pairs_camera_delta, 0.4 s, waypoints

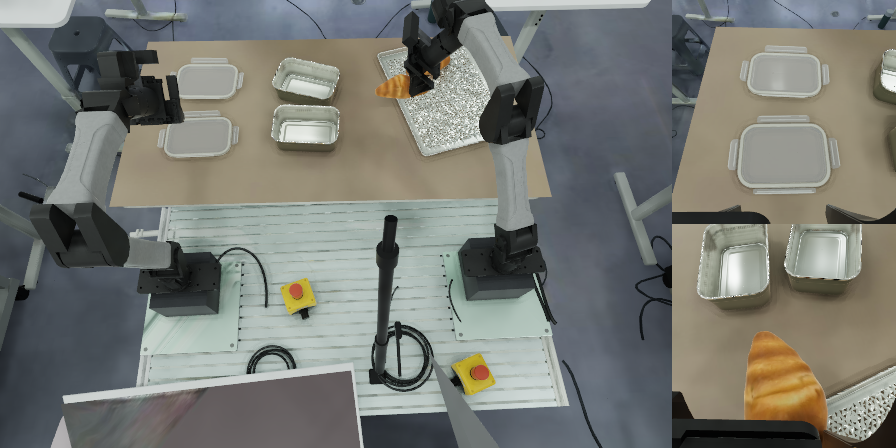R 209 -370 1084, -61 29 74, 14 -87 47, 55. L -403 -251 958, 0 -35 94, 100 -4 -1, 74. Camera 979, -1 -40 -92

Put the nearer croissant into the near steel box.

R: position x=-11 y=-9 z=-32 rotation rx=+1.2 ry=+0.1 rz=+3.1 grip=-4 | L: position x=+0 y=+0 z=+0
